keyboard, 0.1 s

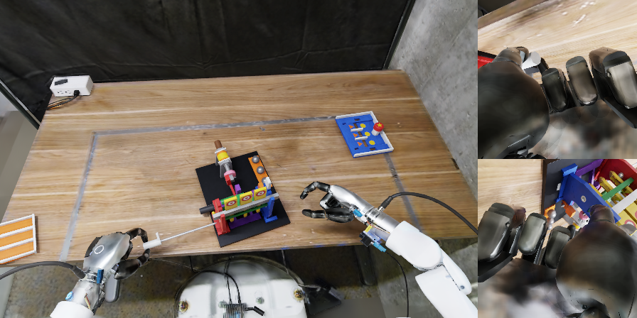R 179 754 353, -91 42 -3, -5 -16 -99, 36, tips -20 -142 240, -19 -188 241, 3 -143 142, 23 -147 143, 40 -148 124. L -245 804 257, 40 86 33, -36 -19 91, 15, tips -40 154 229, -41 178 229, -19 151 138, 1 153 133, 18 163 120. Camera 875, 0 83 55, 100 0 0

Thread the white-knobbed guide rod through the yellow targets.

R> z2 L> d3 r2 w1 x15
